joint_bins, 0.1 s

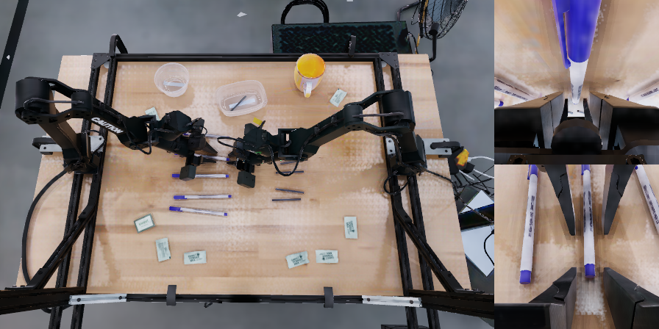R joints 0 120 57 23 4 4, 20 38 11, 9 76 -65, 99 -12 0, 20. L joints 11 99 25 32 13 11, 26 94 11, -8 -76 -65, 99 -11 0, 23. Camera -309 -17 972, 31 1 -95, 1 -100 -1

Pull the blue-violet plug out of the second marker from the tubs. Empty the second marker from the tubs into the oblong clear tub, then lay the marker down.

128 129 128 129 128 128 67 128 130 128 130 128 128 77
